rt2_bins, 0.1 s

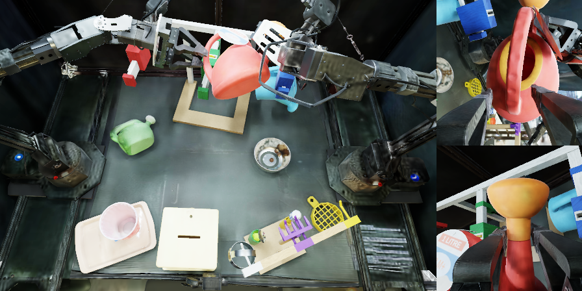R 176 -120 389, 81 16 -57, -20 -83 -51, 22. L 145 38 377, -3 -96 -26, -26 -25 93, 40. Camera -317 -1 840, 45 -1 -89, 2 -100 2

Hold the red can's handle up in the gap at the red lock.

0 128 128 128 128 128 128 255 128 126 128 128 128 128 84
